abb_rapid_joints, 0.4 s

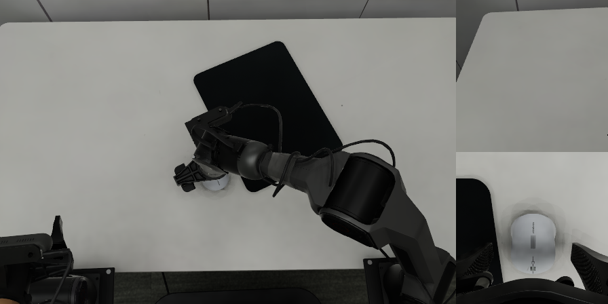R joints 57 125 -82 -8 46 39, 250 47 36, 14 5 -99, -40 92 -1, 99. L joints -1 0 -29 7 65 0, 99 333 271, 86 12 -50, 7 -99 -11, 100. Camera -11 24 943, 31 -1 -95, -4 -100 0
T_ROB_R: MoveAbsJ [57.5,125.1,-82.4,-7.7,45.9,38.9], vmax, fine, tool0;
T_ROB_R: g_MoveTo 98.7;
T_ROB_L: MoveAbsJ [-0.5,-0.4,-29.3,7.3,65.3,0.0], vmax, fine, tool0;
T_ROB_L: g_MoveTo 99.8;

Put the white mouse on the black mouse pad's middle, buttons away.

T_ROB_R: MoveAbsJ [57.2,127.6,-82.3,-8.0,43.0,39.0], vmax, fine, tool0;
T_ROB_R: g_MoveTo 81.1;
